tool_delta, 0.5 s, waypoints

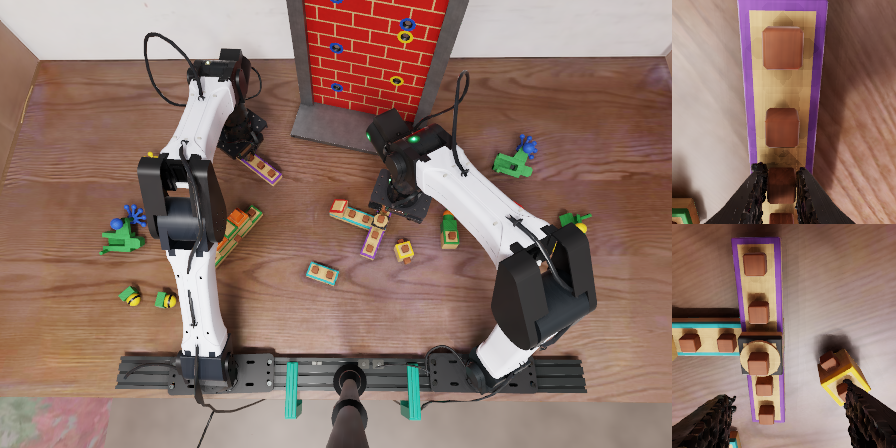R 109 763 304, -3 100 3, 94 4 -35, 53. L -203 810 457, -1 100 -1, 63 1 77, 13. Camera 873, -1 94 34, 100 1 0

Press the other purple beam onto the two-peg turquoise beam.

R514572488498505483501 L458479464499501529487
